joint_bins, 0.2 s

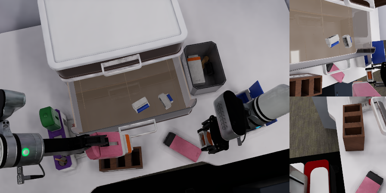R joints 23 78 -122 -94 86 68 -54, 239 -153 162, -8 47 -88, 99 -7 -13, 44. L joints -23 -74 98 103 -103 -79 -30, 263 109 311, -1 -71 -71, -1 -71 71, 33. Camera 159 27 978, 27 -6 -96, -21 -98 0

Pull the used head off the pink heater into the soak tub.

139 131 116 149 112 127 116 0 128 128 128 128 128 128 128 2
